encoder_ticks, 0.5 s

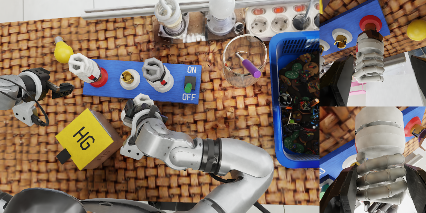R joints -53 -46 51 -43 -48 17 78, 254 -17 114, 47 36 -80, 25 82 51, 52. L joints -114 79 -89 1 65 -71 -7, 309 172 156, 35 -19 -92, 48 88 0, 68. Camera 145 -202 853, 15 19 -97, 4 -98 -18
1447,1529,2627,1560,1502,2238,2932,52,754,2949,1030,2056,2786,1238,1966,68

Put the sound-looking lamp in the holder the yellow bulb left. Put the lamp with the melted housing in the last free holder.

1306,1566,2700,1616,1487,2200,2955,40,753,2950,1030,2056,2786,1238,1967,69
